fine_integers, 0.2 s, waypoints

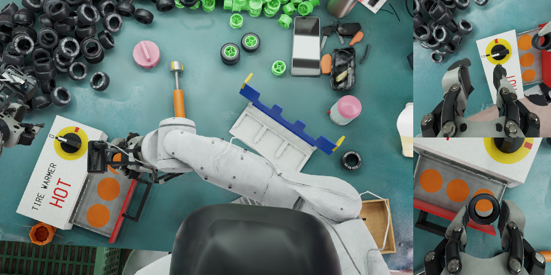R 310 247 98, -5 61 -79, 100 8 1, 49. L 359 421 226, 36 -22 -91, -50 -86 0, 33. Camera 167 31 1299, 17 1 -99, 7 -100 0
30994,24738,9847,-17527,-19109,-6094,4896,35937,42087,22631,28567,-7679,6323,3288

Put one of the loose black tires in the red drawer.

30963,25523,9526,-17576,-19035,-6062,663,35919,42090,22619,28563,-7664,6315,3431
